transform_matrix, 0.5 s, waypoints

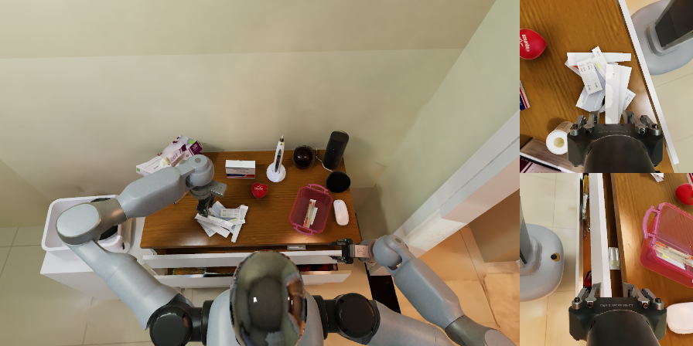R 280 -288 8, 31 42 -85, 95 -8 30, 40. L 425 186 103, 1 0 -100, -93 36 -1, 44. Camera -100 25 1240, 52 -3 -85, -5 -100 1
right matrix: -0.054 0.949 0.309 0.280 0.904 -0.085 0.418 -0.288 0.423 0.302 -0.854 0.008; gripper: 0.040
left matrix: -0.357 -0.934 0.007 0.425 -0.934 0.357 -0.003 0.186 0.001 -0.008 -1.000 0.103; gripper: 0.044

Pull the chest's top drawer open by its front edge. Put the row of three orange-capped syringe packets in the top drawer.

right matrix: -0.047 0.954 0.296 0.270 0.904 -0.085 0.418 -0.289 0.424 0.287 -0.859 -0.056
left matrix: -0.390 -0.921 0.001 0.414 -0.921 0.390 0.001 0.171 -0.001 -0.001 -1.000 0.038; gripper: 0.038
